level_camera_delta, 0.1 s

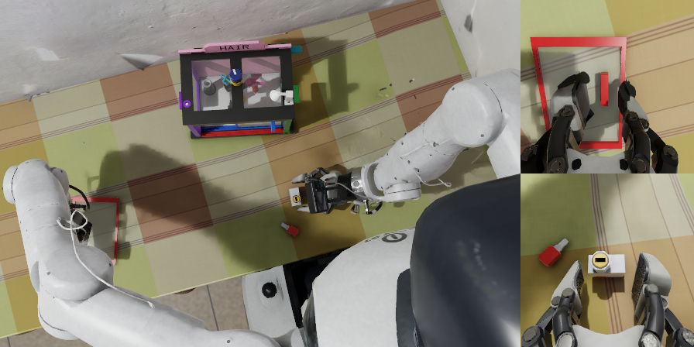R 82 1155 46, -86 50 -14, -16 0 99, 60. L -443 1157 -57, -1 88 -47, -100 0 3, 31. Camera 1185, -1 100 8, 100 1 0

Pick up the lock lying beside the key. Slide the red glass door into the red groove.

R498505497500500500499 L499505499499500500501
